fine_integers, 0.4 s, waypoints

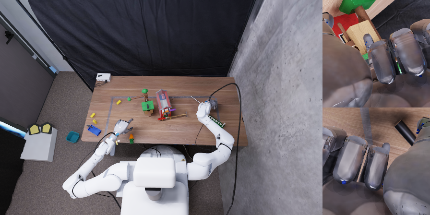R 604 -447 51, -18 -22 -96, -67 74 -5, 52, tips -63 -132 236, -61 -197 236, -28 -145 135, -6 -146 132, 13 -153 122. L 417 246 137, 55 -23 -80, 81 -10 58, 53, tips -76 136 219, -76 200 220, -37 152 123, -16 154 122, 3 162 113. Camera -103 -32 1455, 46 2 -89, 1 -100 -2
60423,-44671,5107,10317,-26961,2157,5184,-6342,-13158,23557,-6055,-19658,23646,-2783,-14507,13527,-635,-14635,13158,1284,-15268,12247,41711,24560,13667,19566,16357,3918,5253,-7592,13597,21917,-7586,19985,22007,-3660,15170,12324,-1584,15423,12160,326,16175,11345

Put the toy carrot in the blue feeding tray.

60456,-44689,5123,10307,-26965,2180,5133,-6344,-13156,23557,-6056,-19660,23646,-2784,-14510,13524,-635,-14635,13158,1283,-15268,12247,38253,25523,11684,21593,14064,8983,5490,-7592,13599,21917,-7578,19966,22006,-3660,15170,12324,-1589,15432,12146,325,16175,11344
